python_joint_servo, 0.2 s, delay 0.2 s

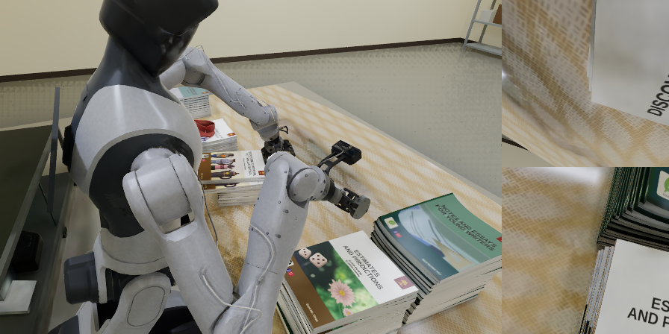R joints -69 -48 83 -136 -57 25 80, 454 -241 317, 81 11 -57, 16 -99 3, 121. L joints -14 -54 38 -79 58 -33 -29, 554 286 113, 39 9 -91, -88 32 -35, 118. Camera -58 -752 853, 35 76 -54, 91 -42 0
right.servo_j([-1.201, -0.842, 1.447, -2.372, -0.993, 0.432, 1.390])
right.gripper.move(0.121)
left.servo_j([-0.239, -0.934, 0.656, -1.377, 1.019, -0.580, -0.503])
left.gripper.move(0.118)

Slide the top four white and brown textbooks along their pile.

left.servo_j([-0.298, -0.913, 0.657, -1.421, 0.988, -0.645, -0.523])
left.gripper.move(0.121)
